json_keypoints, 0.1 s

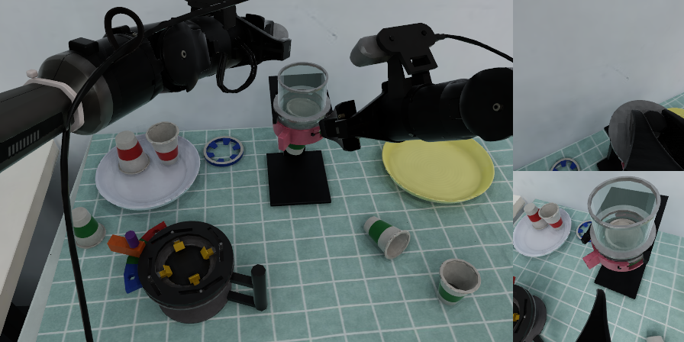R 444 -54 217, 62 47 -63, 48 -86 -17, 73. L 519 64 309, 84 -45 -31, -46 -89 6, 19. Camera 17 49 586, 68 4 -73, 1 -100 -4
{"right": {"points": [369.1, -109.9, 292.8, 421.6, -13.7, 225.4, 465.8, -93.8, 209.4]}, "left": {"points": [418.0, 118.2, 345.7, 509.8, 46.9, 310.3, 527.4, 81.1, 307.8]}}

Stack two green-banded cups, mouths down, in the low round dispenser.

{"right": {"points": [314.5, -146.8, 262.0, 375.8, -53.0, 198.4, 416.4, -136.6, 183.7]}, "left": {"points": [439.1, 84.9, 326.0, 518.1, 9.0, 275.5, 533.5, 29.1, 275.8]}}
